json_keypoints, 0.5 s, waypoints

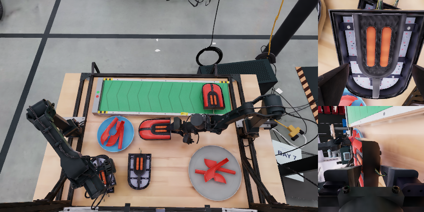R -3 -45 83, 1 90 -44, -1 -44 -90, 41. L -229 274 135, -3 -1 -100, -38 93 0, 70. Camera -299 3 1034, 41 1 -91, 1 -100 0
{"right": {"points": [-3.5, -152.6, 135.9, -2.5, -31.5, 110.1, -3.2, -58.4, 55.7]}, "left": {"points": [-225.4, 274.6, 254.5, -245.8, 315.6, 134.7, -211.6, 231.9, 134.4]}}

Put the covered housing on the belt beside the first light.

{"right": {"points": [-4.8, -154.3, 161.6, -3.1, -40.8, 121.4, -3.5, -49.0, 103.2]}, "left": {"points": [-225.2, 274.5, 254.4, -245.7, 315.6, 134.6, -211.4, 231.6, 134.3]}}
